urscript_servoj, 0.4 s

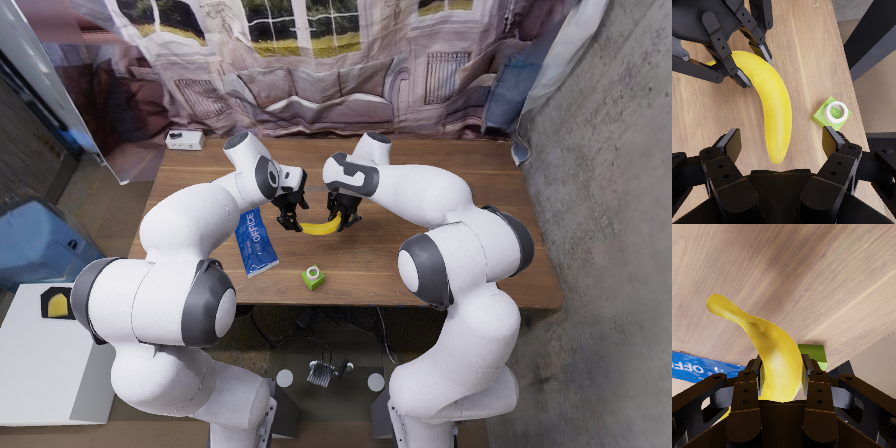R joints 2 16 16 -118 23 124 8, 504 -14 170, -23 34 -91, -77 -64 -4, 31. L joints -14 -1 4 -131 -30 126 64, 485 89 233, -7 -40 -91, -98 18 0, 72. Camera -101 -15 1155, 52 0 -85, 0 -100 0
servoj([0.0392, 0.2788, 0.2767, -2.0648, 0.4033, 2.1671, 0.1363]) # right
rq_move(162) # right
servoj([-0.2444, -0.0179, 0.0778, -2.2909, -0.5182, 2.1962, 1.1168]) # left
rq_move(38) # left

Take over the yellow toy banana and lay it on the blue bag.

servoj([0.0445, 0.2835, 0.2693, -2.0449, 0.3741, 2.1243, 0.1728]) # right
rq_move(254) # right
servoj([-0.2482, -0.0056, 0.0775, -2.2855, -0.5283, 2.2054, 1.1267]) # left
rq_move(37) # left
